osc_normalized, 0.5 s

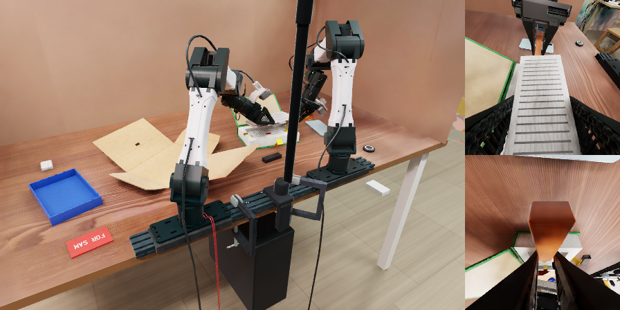R 313 -334 66, 8 41 -91, -99 17 -1, 19. L 324 -195 91, -19 -81 -55, -98 15 12, 77. Camera -592 453 565, 76 -42 -49, -48 -88 0

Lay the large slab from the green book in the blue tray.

[0.000, 0.000, 0.000, 0.000, 0.000, 0.000, 1.00, 0.005, -0.005, 0.011, 0.004, -0.002, 0.000, 0.21]
